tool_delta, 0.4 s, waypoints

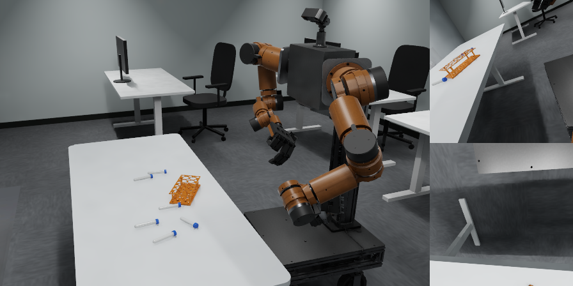R 313 781 1866, -36 93 0, 44 16 88, 42, tips -95 -76 147, -97 -117 151, -75 -136 149, -37 -90 43, -19 -109 35. L 398 826 1440, -54 63 56, 63 -14 76, 42, tips -95 77 146, -98 119 151, -74 136 148, -37 91 42, -19 109 35. Base. Head 0 60. Camera 886, 0 34 94, 100 0 0

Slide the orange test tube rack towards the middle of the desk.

R499501500499499500499t500500500i499499500m500499500r500500499l500500500 L500499500500500500499t500500500i500500499m500500500r500500500l500500499 B520499499 E500499
